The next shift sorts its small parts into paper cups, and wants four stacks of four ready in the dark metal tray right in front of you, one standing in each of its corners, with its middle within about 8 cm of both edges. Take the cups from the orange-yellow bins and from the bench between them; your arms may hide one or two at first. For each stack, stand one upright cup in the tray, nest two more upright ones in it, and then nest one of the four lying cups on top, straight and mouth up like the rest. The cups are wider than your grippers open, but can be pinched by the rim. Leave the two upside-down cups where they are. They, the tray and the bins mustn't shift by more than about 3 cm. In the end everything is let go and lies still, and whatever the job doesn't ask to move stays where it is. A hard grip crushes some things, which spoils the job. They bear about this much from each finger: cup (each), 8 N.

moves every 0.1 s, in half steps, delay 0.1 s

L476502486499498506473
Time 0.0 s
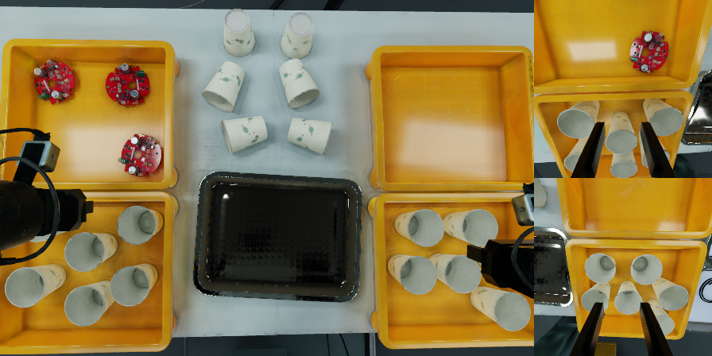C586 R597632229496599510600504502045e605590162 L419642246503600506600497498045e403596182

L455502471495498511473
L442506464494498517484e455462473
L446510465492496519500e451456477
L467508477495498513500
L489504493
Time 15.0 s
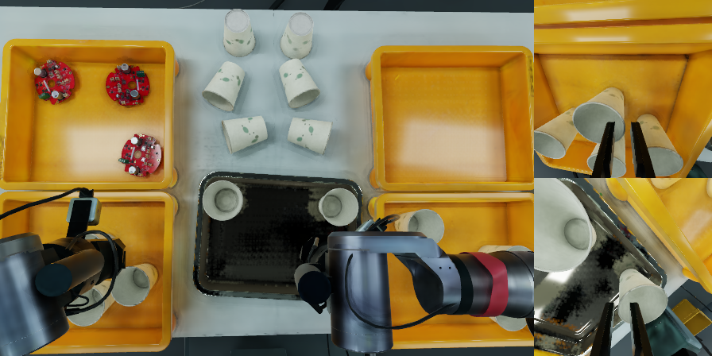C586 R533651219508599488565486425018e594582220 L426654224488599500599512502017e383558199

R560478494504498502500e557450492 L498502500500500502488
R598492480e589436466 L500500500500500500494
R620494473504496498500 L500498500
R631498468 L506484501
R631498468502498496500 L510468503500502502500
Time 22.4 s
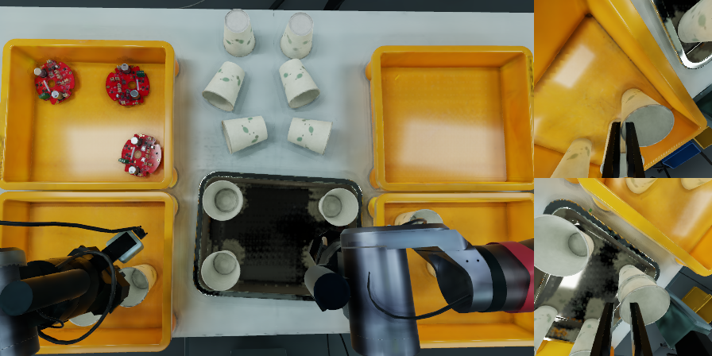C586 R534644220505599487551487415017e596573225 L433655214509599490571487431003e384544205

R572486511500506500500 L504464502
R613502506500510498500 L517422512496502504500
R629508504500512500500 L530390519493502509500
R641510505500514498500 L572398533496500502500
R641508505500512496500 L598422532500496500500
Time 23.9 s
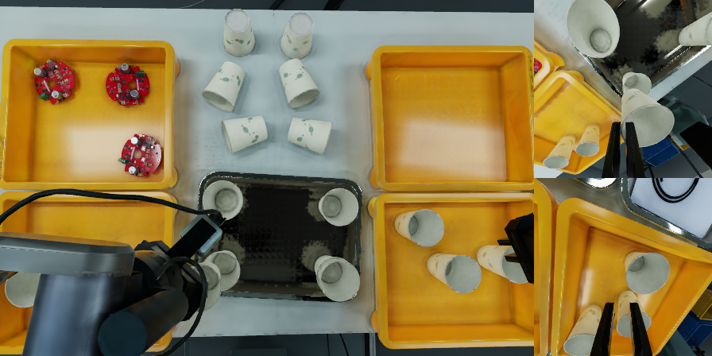C586 R618647226504599488529487405017e625533195 L470629220509599490576486437003e401550228

hold
hold
R524510497 L517504504502498500500
R548520497500504500500 L535506506
R540536494 L533522505
R515546492 L519536504502500500500
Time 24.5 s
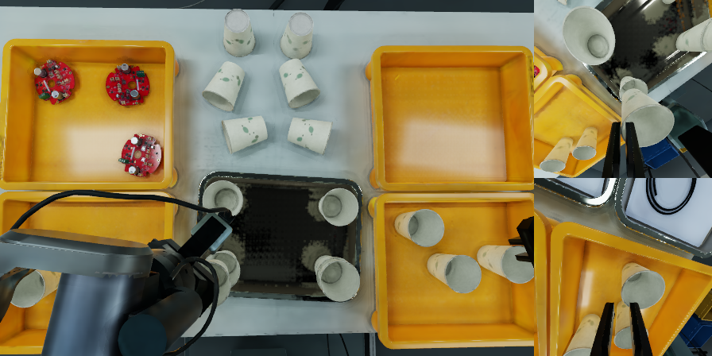C586 R625649226504599488527487405017e625534194 L474630221510599491577487437003e405553230

R499534494 L506554497
R502518496 L501564494
R502506500500500500488 L499558494
R502502498500500500488 L499546494e501538488
R502500498500500500495 L500530496e499528488
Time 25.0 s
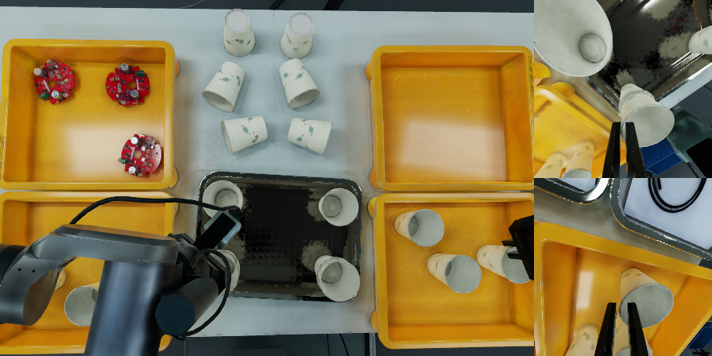C586 R626655225503599488527487405008e625539195 L476643221509599493577488437003e408561230

L499520494
R498486500 L500510498500500498515
R496472500498498498500 L500504498498500498515
R481436506497494492500 L494478501498500500509
R463408514499488488500 L492454503
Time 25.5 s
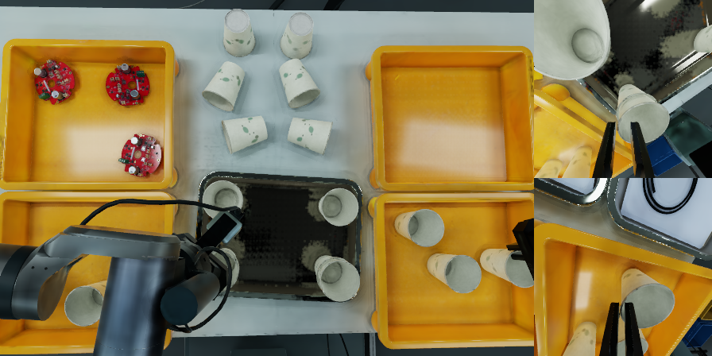C586 R625651224505599486527485405004e625536195 L476646221510599491577487437017e406563228

R433400517499482488500 L460464498502506500500
R413404513497482486500 L428486489502510500500
R388426510499484494500 L391504475502514502500
R376446505500486500500 L374508469502518502500
R367466496500488504500 L361514462498518502500
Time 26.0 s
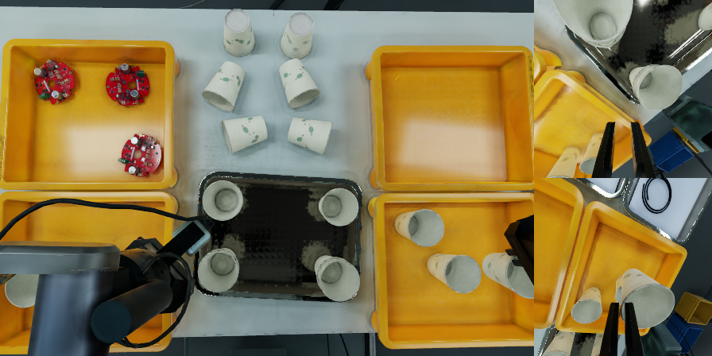C586 R605629226516597484536479409004e623527196 L460641219510599493570488429017e395553219

R363478496503488506500 L363516464498518502500e432430393
R362488492503490508500 L365518464498516502500e451432401
R362492492503490510500e478612557 L369520464496516500500
R362492490503490510500e459622569 L392516469496512502500
R360494487503492510500 L415512477498506502500
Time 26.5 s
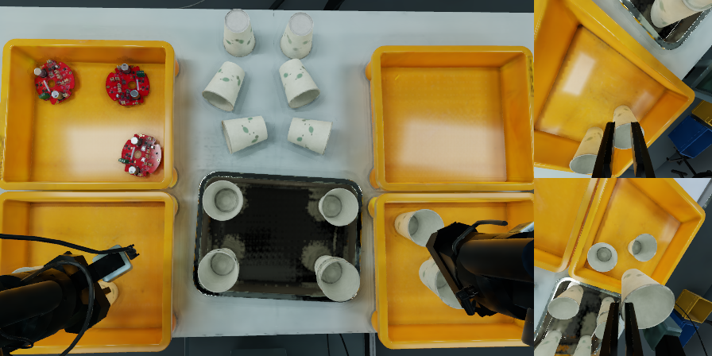C586 R571625223513598486544481412004e619546208 L428645211508599490556488418017e381536198

R362492488503492508500 L458506486
R366490486503490508500 L481502494
R394494489503492506500e411534574 L502500498
R421498492502494504500e430508558
R462498498
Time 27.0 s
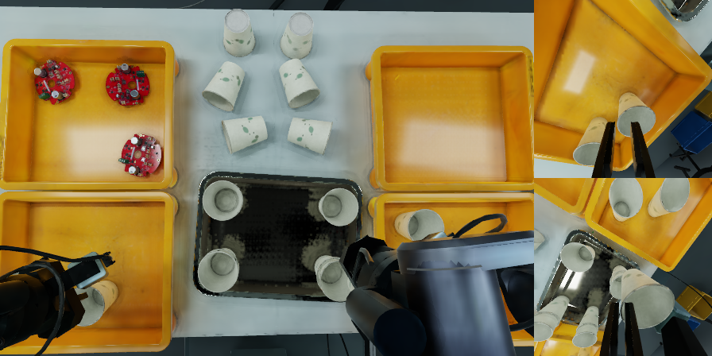C586 R540623220508599488549486414004e600566226 L420646209507599490554487417017e380532193

R486498499
hold
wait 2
R484504502 L475512493498504500500
R468508501500498502500 L452522485498508500500
R476534501e481500512 L462536486
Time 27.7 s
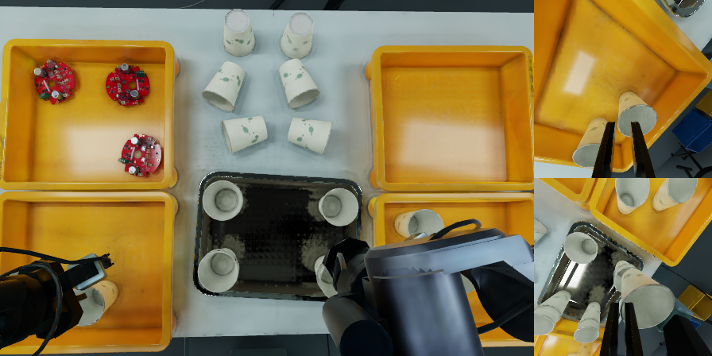C586 R535624219508599488550486415004e595567230 L417648208508599489551487415017e380532193

R492560501e496500502 L489544491
R504564502 L506534495
R502556500 L502518496
R502540496 L500506500500500500488
R502526496 L500502500500500500488
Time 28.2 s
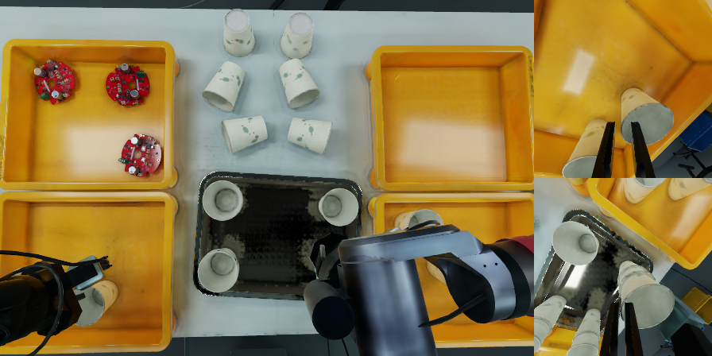C586 R533636220507599489551487415004e593569231 L414655206507599488551487415014e380536194

R500512498500500500514e497490506 L500500500500500500495
R500504500500500500514e497488508
R500498504502500500509
hold
hold
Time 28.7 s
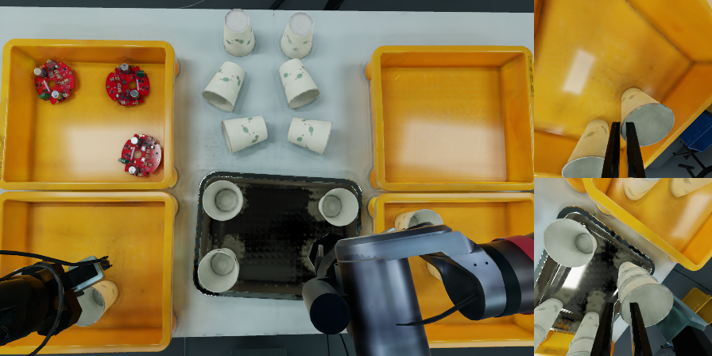C586 R533639219507599489551487415017e593569231 L414655206507599488551487415004e380536194

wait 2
R498476504 L511484505
R499454506 L519466508
R531464507500496500500 L555444524500496500500
R565488503500492500500 L584430535500494500500
R602512499500490500500 L612424547500496496500
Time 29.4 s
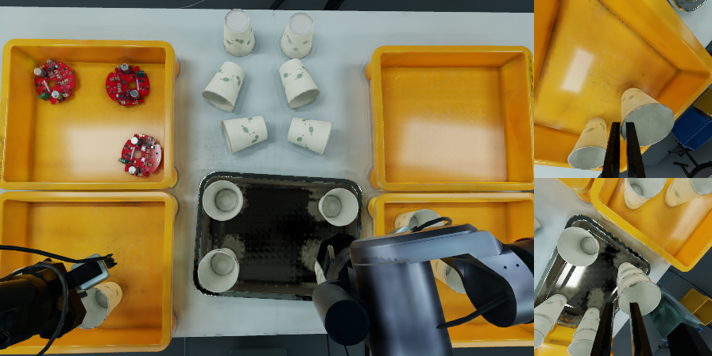C586 R537633220507599489553487416017e597563229 L422647208507599487554486417004e381535196

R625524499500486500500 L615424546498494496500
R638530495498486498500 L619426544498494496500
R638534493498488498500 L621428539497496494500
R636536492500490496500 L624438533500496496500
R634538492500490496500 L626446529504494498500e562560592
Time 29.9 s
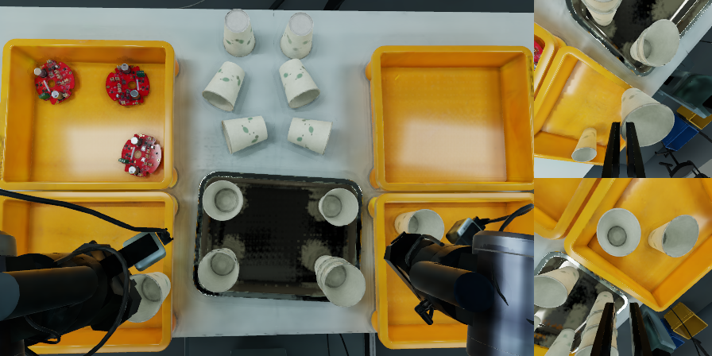C586 R568639221507599491565488425017e618548211 L451629217510598484560481422004e387540210

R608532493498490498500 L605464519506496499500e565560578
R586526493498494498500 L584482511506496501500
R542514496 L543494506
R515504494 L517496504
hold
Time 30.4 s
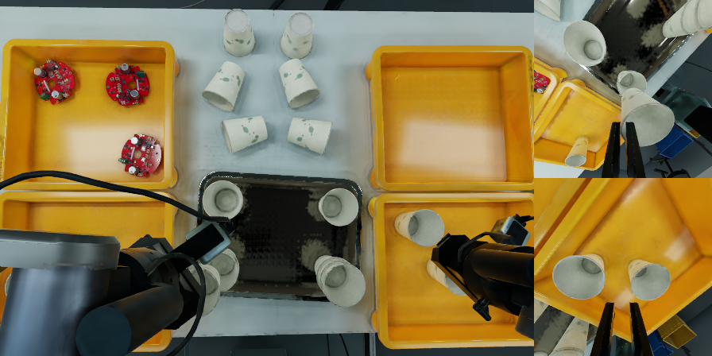C586 R588645220509599491570487429017e623538201 L471622221510599488563484424004e400551226

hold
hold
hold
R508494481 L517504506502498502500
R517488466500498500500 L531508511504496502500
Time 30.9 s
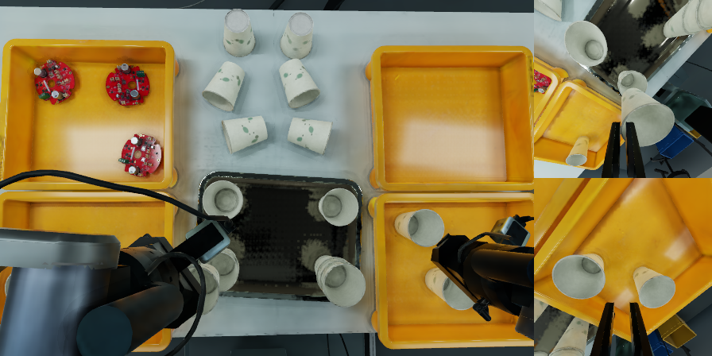C586 R588645219509599491570487429017e623538201 L471622221510599488563485424004e401551227

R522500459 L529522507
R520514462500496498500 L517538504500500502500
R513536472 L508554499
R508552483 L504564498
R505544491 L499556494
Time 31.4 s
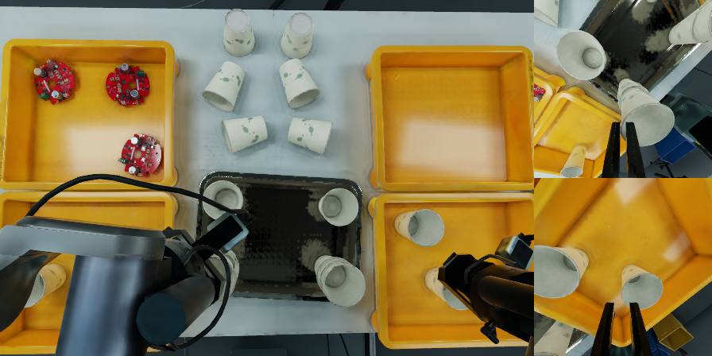C586 R592649212510599491571487431017e624536197 L476631223509599490565487425004e406558230

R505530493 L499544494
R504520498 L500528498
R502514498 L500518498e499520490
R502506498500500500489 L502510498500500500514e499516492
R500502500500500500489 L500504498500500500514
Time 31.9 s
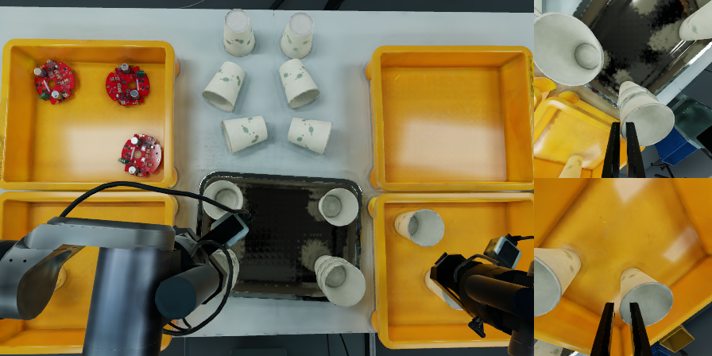C586 R593655211510599491571487431015e624541198 L476639223509599490565487425006e406563228

R502500500500500500494 L496478502500498500509
L492454505
R496486502 L458468500502496502500
R490472505 L423494492504492504500
R458450525498496498500 L385516482501486508500
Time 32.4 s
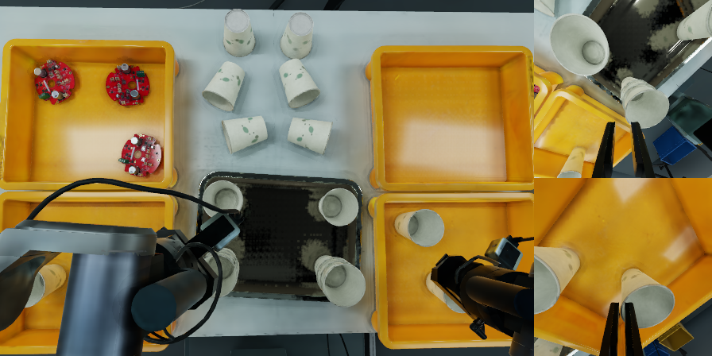C586 R592653210510599490571486431004e624541199 L471634223508599491566488426017e402558225

R430436540496492498500 L369524476499482510500
R403434556498488502500 L360528471501480512500
R400438559498490500500 L360528467501482510500e435438398
R392446566500488500500e459564569 L361528460503482512500e449432401
R391452570502486502500e448570576 L361526458505482514500
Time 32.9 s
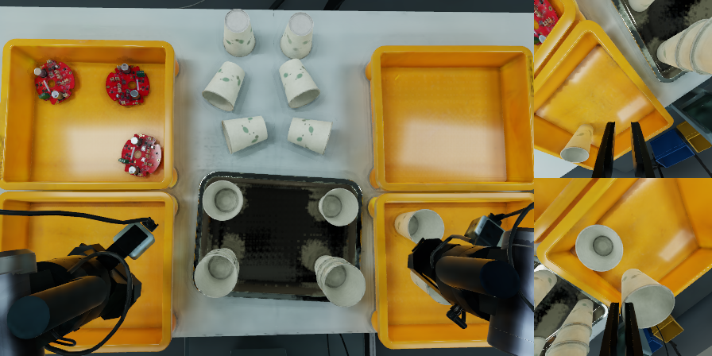C586 R573638220513598487575481436004e619545210 L438640217502600494577495436017e384545204

R389464572502486504500 L366524450509482513500
R392472578504486504500 L366522450514482515500
R394480578504486504500 L392516453509486511500
R397484575504486504500 L418512462507490509500
R418490561504488504500 L458506480502496504500
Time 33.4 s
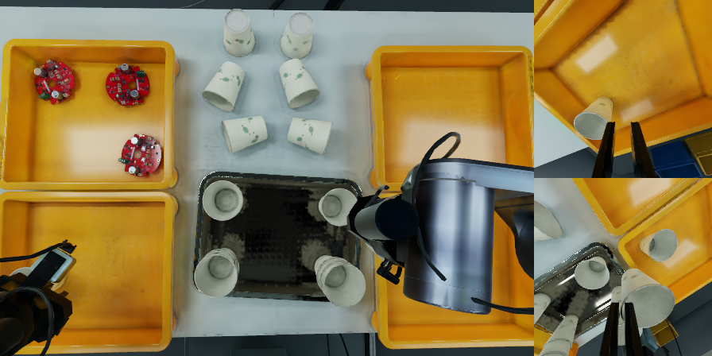C586 R547631238513599490582484446004e602559228 L408646208492600504585509448017e380529189

R438494545504490502500 L485502488
R470498523
R489498509e491488509
Re500486504
hold
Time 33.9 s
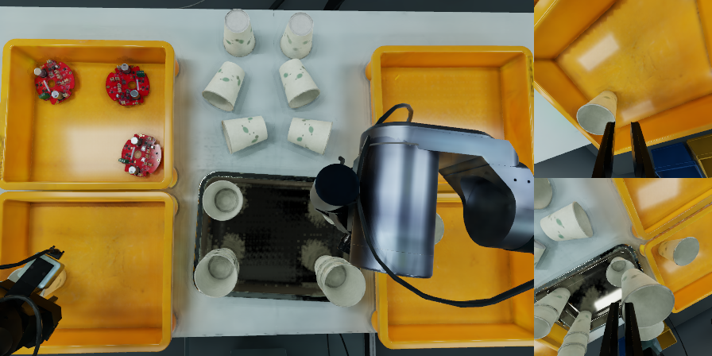C586 R537630246512599493586486450004e591560235 L405646206491600504585510449017e380527188

hold
hold
R487500513 L483504494502498502500
R474502525500498502500 L466510487504494504500
R476518521 L464522486502494504500
R485532514500496502500 L475532491502496502500
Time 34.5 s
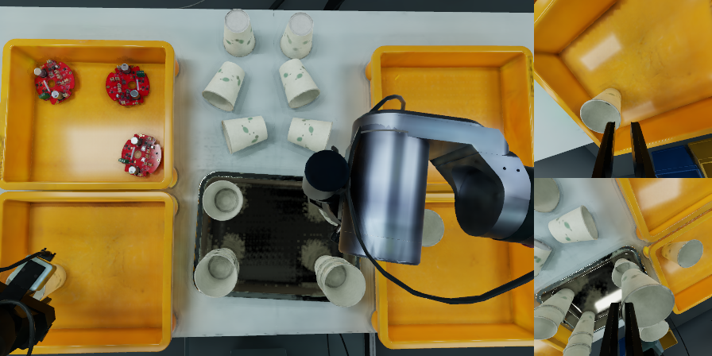C586 R534631249512599493586486451004e588560237 L401648205489599506586512451017e380527187

R494552505e488514501 L489534495
R498564498e490522497 L498530496
R502558498 L502520500
R502546496 L502514500
R500530498 L502506500500500500488
